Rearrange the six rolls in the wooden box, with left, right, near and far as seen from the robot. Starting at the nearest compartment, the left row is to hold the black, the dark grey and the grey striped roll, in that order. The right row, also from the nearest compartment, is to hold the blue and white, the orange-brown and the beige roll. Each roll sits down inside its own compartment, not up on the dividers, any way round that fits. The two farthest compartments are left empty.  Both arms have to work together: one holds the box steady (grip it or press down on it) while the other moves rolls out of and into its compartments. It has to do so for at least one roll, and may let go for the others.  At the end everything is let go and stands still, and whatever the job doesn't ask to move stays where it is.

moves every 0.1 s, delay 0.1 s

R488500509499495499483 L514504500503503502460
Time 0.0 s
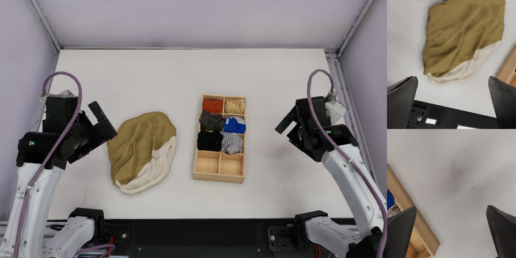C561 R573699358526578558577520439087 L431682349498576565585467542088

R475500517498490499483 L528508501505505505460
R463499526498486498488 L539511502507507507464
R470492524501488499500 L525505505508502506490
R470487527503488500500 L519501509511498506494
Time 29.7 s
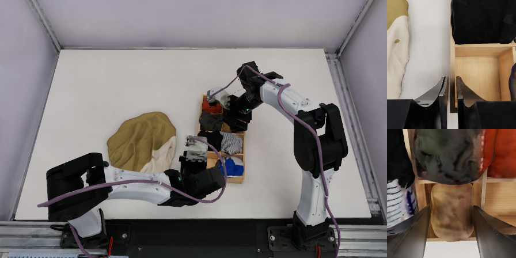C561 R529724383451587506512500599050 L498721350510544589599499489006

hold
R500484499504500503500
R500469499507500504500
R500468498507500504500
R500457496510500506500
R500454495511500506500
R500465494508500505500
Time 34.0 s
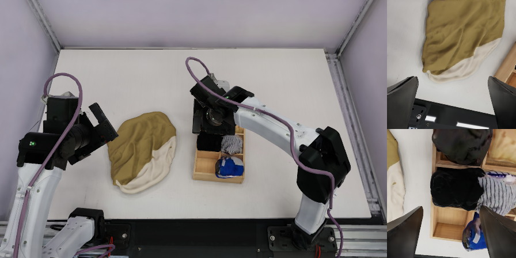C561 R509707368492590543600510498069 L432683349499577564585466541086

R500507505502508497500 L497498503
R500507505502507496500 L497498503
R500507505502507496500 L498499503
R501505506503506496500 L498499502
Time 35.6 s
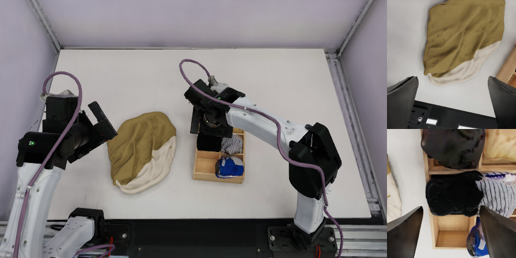C561 R509711369501590544599505488069 L431682349498576565585467541086

R499506500499500500500
R499512500498500499500
R500516500
R500517499497500499500
R501515499497500499500
R503516497497500498500
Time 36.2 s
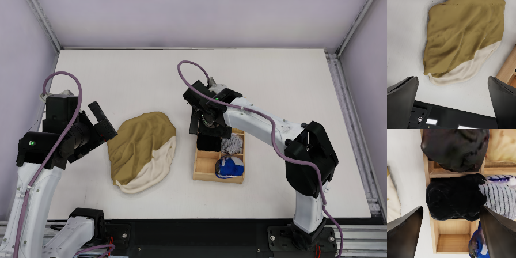C561 R508714370502590544599504488069 L431682349498576565585467541086

R503517496496500498500
R504517496496500498500
R504516496496500498500
R504513496497500498500
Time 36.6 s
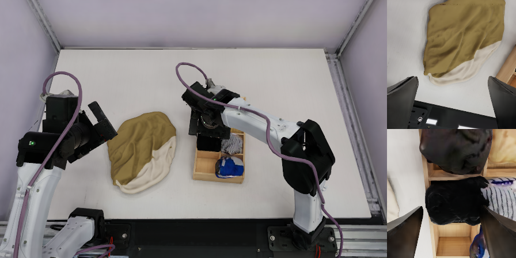C561 R508716370503591542599503488069 L431682349498576565585467541086

R504511496
R504509496
R505508495
R505508495
R505508495
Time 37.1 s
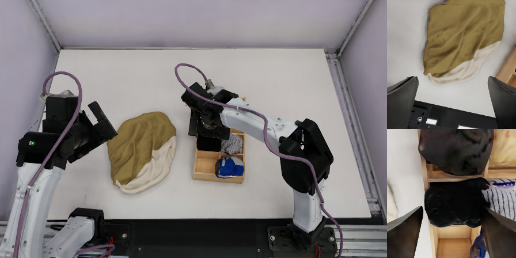C561 R508717370503591542599502488069 L431682349498576565585467541086

R504507496
R502504498
hold
hold
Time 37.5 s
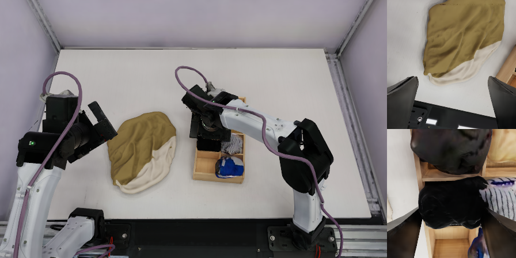C561 R509719369505591541599500488069 L431682349498576565585467541086

hold
R500500499499500501460
R500500499499500501460
R500500499499500501460
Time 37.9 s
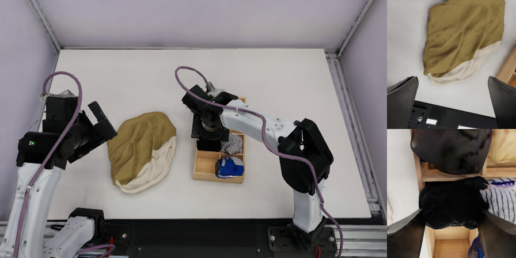C561 R509719369504591541599501488051 L431682349498576565585467541086

R500500499499500500460
R499500499499500500460
R499500498499500500460
R501485497503500503490
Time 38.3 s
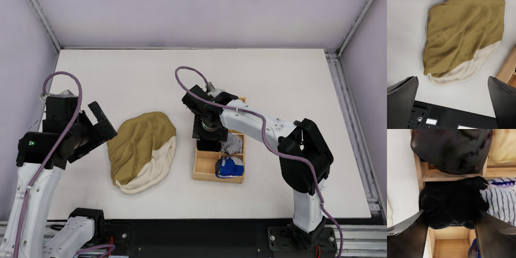C561 R509719369504591541599501488051 L431682349498576565585467541086

R503470496506500506490
R505455495509500508490
R505442495512500511490
R504436497514500512490
R506439495513500511490
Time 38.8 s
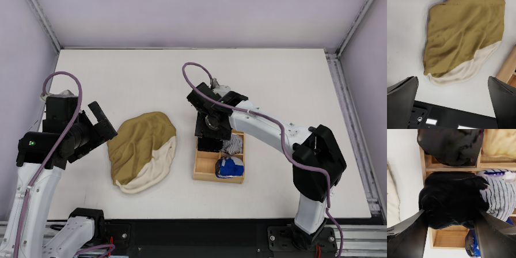C561 R510710367498589546599508488051 L431682349498576565585467541086

R505449482511500510490
R504458469509500509490
R501476457505500506490
R497488455503501505490
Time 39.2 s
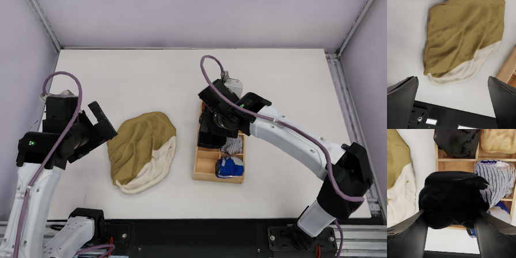C561 R511695359487583554597521491051 L431682349498576565585467541086

R498498461502502502490
R501501475502504501490
R502505489501504498490
R502506499501504498490
